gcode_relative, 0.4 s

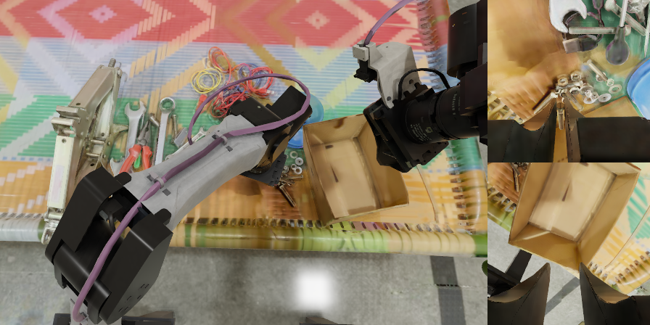R 304 -220 227, 27 24 -93, 64 -77 -1, 30. L 319 -56 42, 10 1 -99, 95 -29 10, 8. Camera 107 -6 703, 34 1 -94, 3 -100 0

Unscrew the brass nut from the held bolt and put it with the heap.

T1 G91 G1 X0.0 Y0.6 Z0.1 A0.0 B0.0 C0.0 S29.7
T2 G91 G1 X0.0 Y0.0 Z-4.7 A0.1 B0.2 C0.1 S0.0
